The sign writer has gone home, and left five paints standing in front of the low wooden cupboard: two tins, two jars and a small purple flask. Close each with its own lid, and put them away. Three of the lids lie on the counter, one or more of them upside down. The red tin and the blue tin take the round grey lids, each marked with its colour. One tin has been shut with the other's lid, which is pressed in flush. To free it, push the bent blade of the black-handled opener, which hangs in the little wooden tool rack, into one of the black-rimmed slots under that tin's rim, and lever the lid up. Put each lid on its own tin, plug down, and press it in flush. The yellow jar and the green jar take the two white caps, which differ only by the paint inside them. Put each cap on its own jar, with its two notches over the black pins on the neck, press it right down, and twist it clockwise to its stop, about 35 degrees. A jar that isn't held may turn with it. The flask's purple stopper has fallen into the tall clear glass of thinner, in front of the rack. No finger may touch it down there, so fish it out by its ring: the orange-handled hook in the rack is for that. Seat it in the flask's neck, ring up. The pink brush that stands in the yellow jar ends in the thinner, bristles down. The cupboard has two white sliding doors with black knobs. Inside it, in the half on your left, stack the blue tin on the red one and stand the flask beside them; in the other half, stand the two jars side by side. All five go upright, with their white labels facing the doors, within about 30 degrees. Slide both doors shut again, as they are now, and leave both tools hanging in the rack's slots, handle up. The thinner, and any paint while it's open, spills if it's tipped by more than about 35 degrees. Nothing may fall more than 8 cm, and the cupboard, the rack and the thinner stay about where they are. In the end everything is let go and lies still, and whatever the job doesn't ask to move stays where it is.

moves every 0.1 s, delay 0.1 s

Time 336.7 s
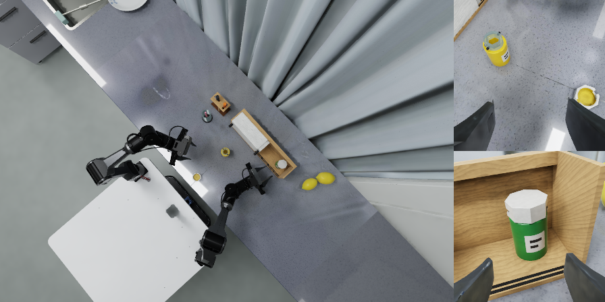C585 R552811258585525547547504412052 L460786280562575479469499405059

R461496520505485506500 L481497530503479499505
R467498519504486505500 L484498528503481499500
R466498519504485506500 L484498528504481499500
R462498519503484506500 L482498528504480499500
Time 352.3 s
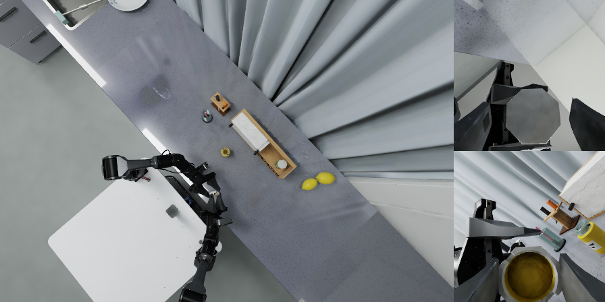C585 R487786232509488599565576503043 L486790232568535436569441541066

L502500501
hold
hold
L500500500500501500460
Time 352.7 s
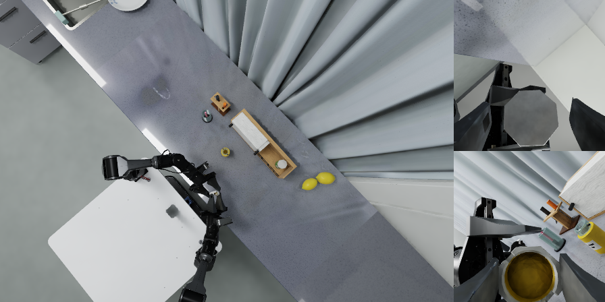C585 R487786232509488599565576503043 L486790232569535436569440541066

L500500500500501500460
L500501500500501500460
L499500500500500500460
L499500500500500500460
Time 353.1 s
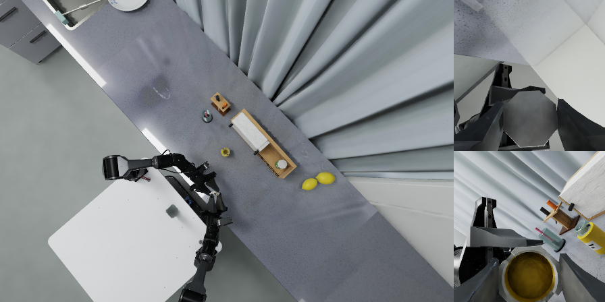C585 R487786232509488599565576503043 L487790232569535436569440540043

L499500500500500500460
hold
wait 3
R500501501500500500522
R500500500500500500522
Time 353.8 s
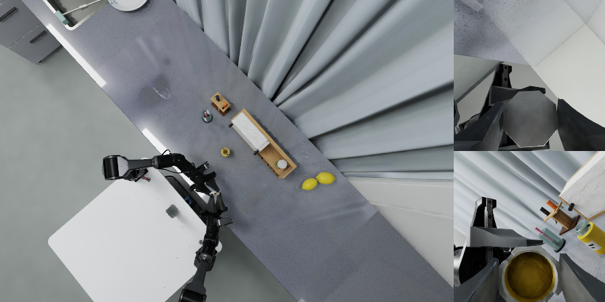C585 R487786232509488599565576503044 L487790232569535436569440540043

R500500500500500500518
hold
hold
hold
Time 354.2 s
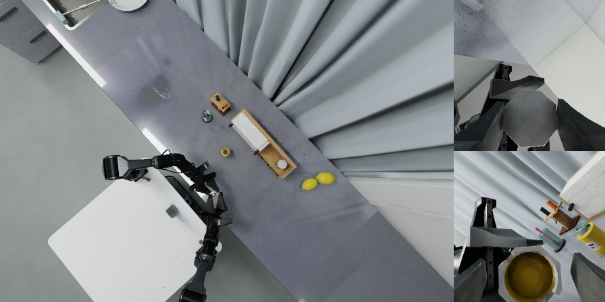C585 R487786232509488599565576503063 L487790232568535436569439540043

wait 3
R498504486499500501500
R496508472498499501500
R496509468
R498504479 L494500507507502497490
R501498490501501500500 L488501513514505493490
